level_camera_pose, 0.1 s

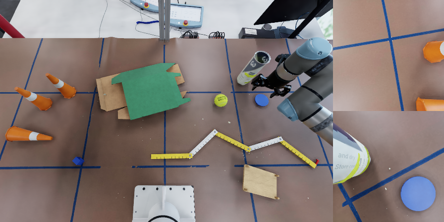R 479 691 359, 0 100 0, 89 0 -46, 88. L -827 568 251, -1 100 5, 99 2 -17, 88. Camera 796, 1 94 35, 100 -1 0
R620673340500600500589500454088 L293642313499600505599502483088

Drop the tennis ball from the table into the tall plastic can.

R592665338500600500567500426088
